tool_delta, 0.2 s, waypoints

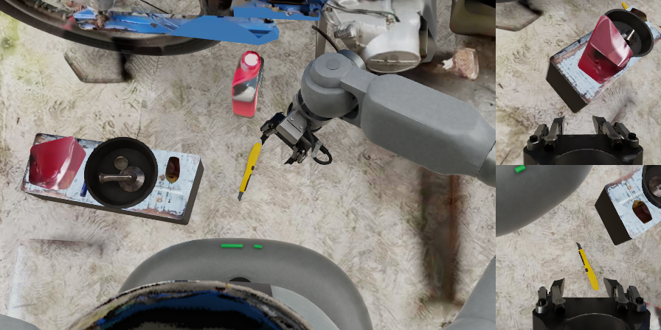R 57 1032 271, -25 96 -11, -76 -12 64, 59. L -590 1059 220, 50 86 10, 61 -26 -75, 42. Camera 1264, 0 97 23, 100 0 0

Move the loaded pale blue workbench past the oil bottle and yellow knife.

R496482496501500500501 L500500500500500500501
